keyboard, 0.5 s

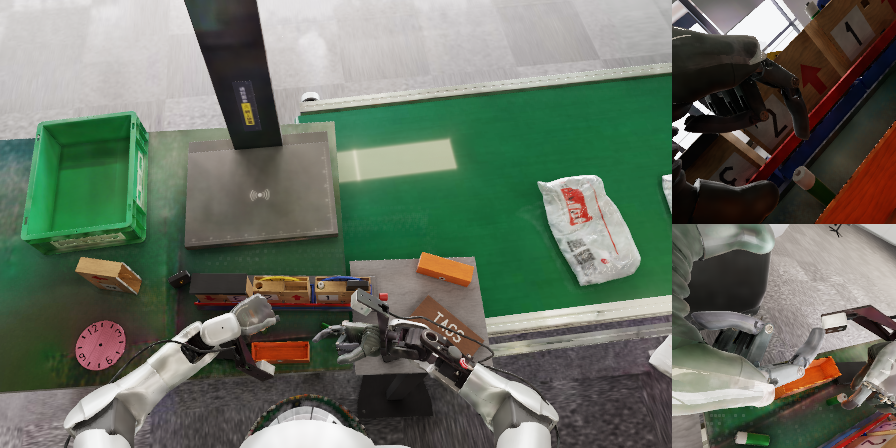R -13 1090 214, -71 -25 -66, -69 45 57, 72, tips 23 100 125, 22 184 122, 2 108 56, -15 114 66, -36 110 60. L -200 1231 305, -11 96 25, -91 1 -41, 36, tips 21 -111 124, 23 -157 127, 2 -109 60, -15 -115 69, -37 -114 64. Camera 1300, -1 90 43, 100 1 0

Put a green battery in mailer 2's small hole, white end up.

R> z2 L> a3 f10 w1 z4
